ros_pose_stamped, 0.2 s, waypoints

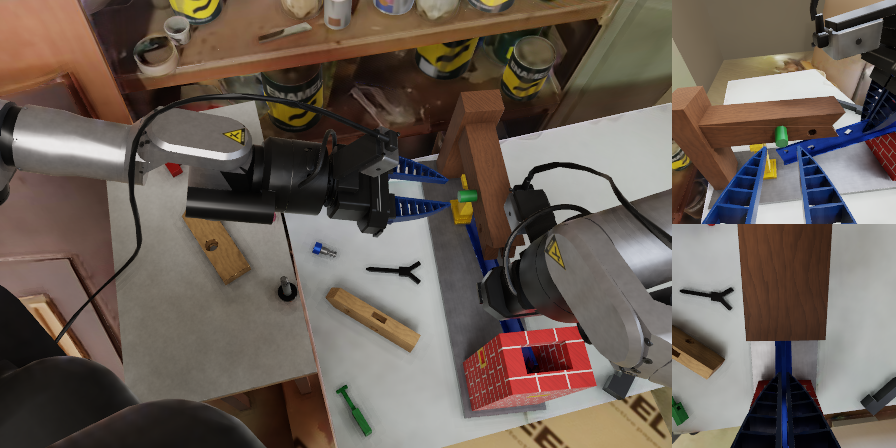R 435 -47 111, 9 13 -99, 76 -65 -2, 4. L 473 106 149, 68 -69 -26, -72 -70 -1, 30. Camera 152 -21 775, 29 28 -91, 69 -72 0
right_pose: {position: {x: 0.4348, y: -0.0469, z: 0.1108}, orientation: {x: -0.904, y: -0.419, z: -0.069, w: 0.042}}
right_gripper: {position: 0.0039}
left_pose: {position: {x: 0.4728, y: 0.1064, z: 0.1493}, orientation: {x: 0.729, y: -0.313, z: 0.563, w: 0.232}}
left_gripper: {position: 0.0303}

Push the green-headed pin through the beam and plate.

right_pose: {position: {x: 0.4361, y: -0.0477, z: 0.1120}, orientation: {x: -0.905, y: -0.417, z: -0.071, w: 0.041}}
right_gripper: {position: 0.0000}
left_pose: {position: {x: 0.4741, y: 0.1078, z: 0.1490}, orientation: {x: 0.730, y: -0.310, z: 0.563, w: 0.232}}
left_gripper: {position: 0.0309}
